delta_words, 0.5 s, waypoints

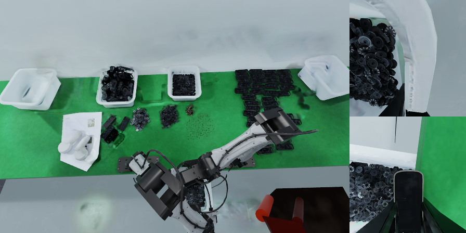R 32 822 131, -34 94 10, -17 -17 97, 30. L 59 906 -29, -2 98 20, 6 20 -98, 2. Camera 838, -2 89 46, 100 2 0

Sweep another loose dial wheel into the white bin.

R right 2 up 40 away 7 tipaway 1 cw 3 tipleft 1 close 5 L right 0 close 2
